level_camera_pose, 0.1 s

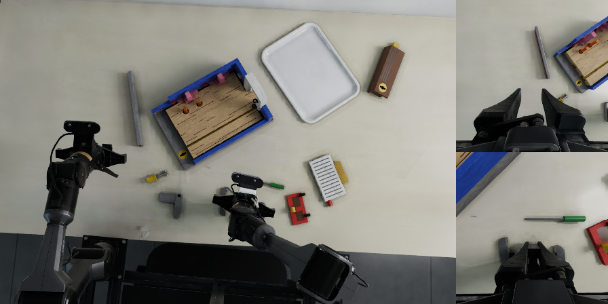R 47 1294 54, 7 95 30, 97 0 -24, 18. L -320 1157 175, 4 92 39, 100 -1 -8, 41. Camera 1315, 0 99 14, 100 0 0
R512824264507595530597500476018 L420789294504592539600499492041

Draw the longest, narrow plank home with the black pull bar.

R511816264507595530598500478000 L420789294504592540600499492041
